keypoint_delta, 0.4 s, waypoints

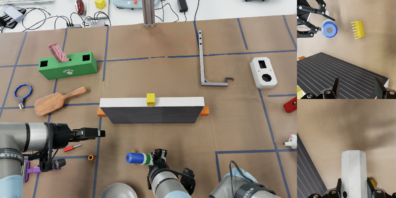R -29 733 81, -24 86 46, -30 38 -87, 39. L -210 632 152, 62 76 19, -78 63 2, 57. Camera 813, -5 91 41, 100 6 0

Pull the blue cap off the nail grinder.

R499501499489514467512484535 L554527449541485457527458463
